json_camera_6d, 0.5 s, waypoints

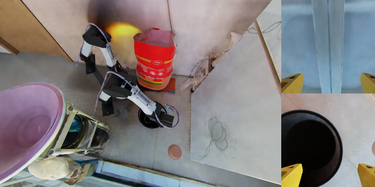R 141 170 795, 32 23 92, 58 72 -38, 73. L -198 -101 1052, 2 43 90, 91 37 -19, 73. Camera 1050, -5 -44 -90
{"right": {"position": [0.141, 0.170, 0.795], "rotation": [0.748, -0.658, -0.091, 0.584, 0.716, -0.382], "gripper": 0.073}, "left": {"position": [-0.198, -0.101, 1.052], "rotation": [0.414, -0.824, 0.387, 0.910, 0.368, -0.192], "gripper": 0.073}}

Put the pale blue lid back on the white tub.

{"right": {"position": [0.142, 0.170, 0.795], "rotation": [0.747, -0.659, -0.091, 0.584, 0.715, -0.384], "gripper": 0.073}, "left": {"position": [-0.202, -0.141, 0.966], "rotation": [0.415, -0.824, 0.387, 0.910, 0.365, -0.199], "gripper": 0.073}}
